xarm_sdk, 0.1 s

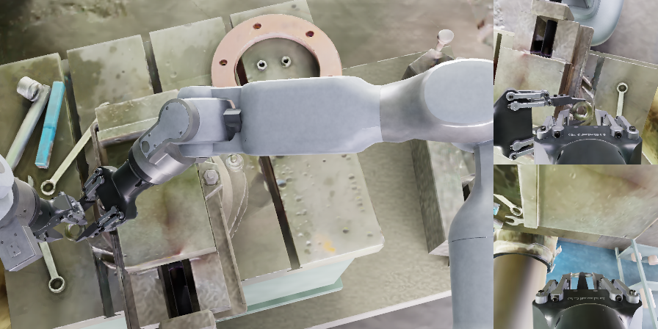R 399 235 201, -19 77 -61, -97 -24 0, 33. L 396 242 209, 4 -17 -98, -23 96 -17, 43. Camera 97 35 1199, 32 -8 -94, -25 -97 0
right.set_servo_cartesian([398.7, 235.1, 200.9, 180.0, 52.2, -75.9])
right.set_gripper_position(279)
left.set_servo_cartesian([396.3, 241.6, 208.9, -170.0, -0.1, -166.2])
left.set_gripper_position(357)

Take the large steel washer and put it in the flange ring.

right.set_servo_cartesian([398.9, 235.1, 200.9, 180.0, 52.2, -75.8])
right.set_gripper_position(223)
left.set_servo_cartesian([396.2, 242.3, 209.5, -170.2, 0.0, -166.3])
left.set_gripper_position(383)
